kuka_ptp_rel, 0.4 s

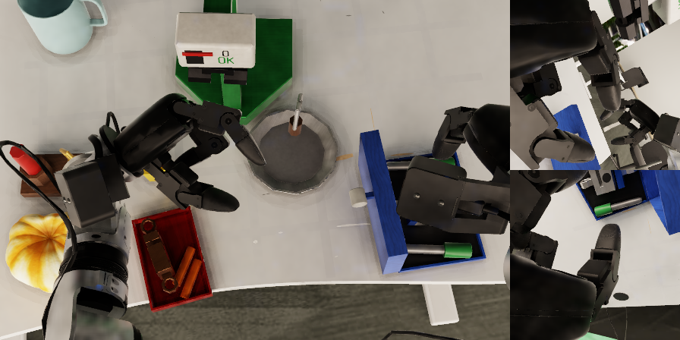R joints -1 -50 18 -41 -44 57 36, 247 -186 148, -2 21 -98, 100 -2 -3, 48, tips 1 53 133, -1 112 128, -44 44 62. L joints -36 17 -23 54 -37 -49 -57, 263 31 212, -58 -78 -24, -57 60 -57, 39, tips 15 -57 131, 14 -102 134, -33 -36 59. Camera 65 55 777, 34 -6 -94, -18 -98 0

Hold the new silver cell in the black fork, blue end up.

R: PTP_REL {A1 6.40, A2 3.77, A3 -5.79, A4 11.08, A5 6.52, A6 -14.29, A7 -9.86}
R: GRIP(56.6)
R: SET_thumb({thumb_x -0.2, thumb_y -1.3, thumb_z 0.1})
R: SET_index({index_x -0.3, index_y 1.1, index_z 0.1})
L: GRIP(44.4)
